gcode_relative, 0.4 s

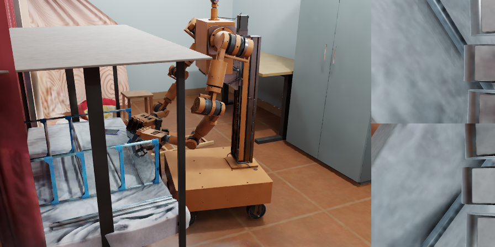R 467 9 72, 0 0 -100, -100 6 0, 35, tips -134 -54 130, -133 -94 128, -111 -122 127, -88 -147 114. L 452 176 73, -1 0 -100, 96 27 -1, 35, tips -133 62 127, -130 103 125, -106 129 125, -82 153 114. Base. Camera 592 2126 964, -17 -92 -34, -98 18 0

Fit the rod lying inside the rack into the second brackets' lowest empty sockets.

T1 G91 G1 X20.4 Y10.5 Z-6.0 A0.1 B0.1 C0.3 S33.6
T2 G91 G1 X18.5 Y2.9 Z-7.4 A0.0 B0.0 C0.0 S34.2
